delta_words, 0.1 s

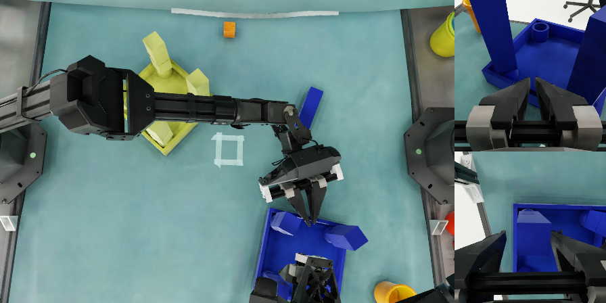R 101 570 -119, -29 95 10, 18 -5 98, 51. L 168 627 7, 28 35 -89, -96 2 -29, 5. Camera 668, 1 98 21, 100 -1 0

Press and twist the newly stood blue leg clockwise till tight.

R left 11 up 16 away 5 tipnear 4 cw 2 tipright 10 open 1 L left 4 down 13 away 1 tipaway 1 tipleft 2 close 1
